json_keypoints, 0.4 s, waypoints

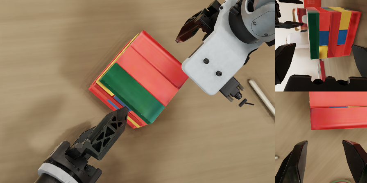R 313 -31 106, -12 14 -98, 48 87 6, 47. L 197 56 68, 87 -45 -21, -19 10 -98, 82. Camera 101 194 703, 22 -25 -94, 20 -93 29
{"right": {"points": [327.7, -47.2, 223.6, 297.2, -59.8, 103.5, 329.3, -1.4, 107.8]}, "left": {"points": [93.4, 109.7, 93.3, 187.7, 60.6, 17.9, 207.1, 50.6, 117.3]}}

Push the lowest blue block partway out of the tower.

{"right": {"points": [329.9, -30.5, 230.9, 307.6, -43.7, 109.1, 338.7, 14.7, 115.3]}, "left": {"points": [93.4, 109.7, 93.1, 187.8, 60.5, 17.8, 207.0, 50.6, 117.3]}}
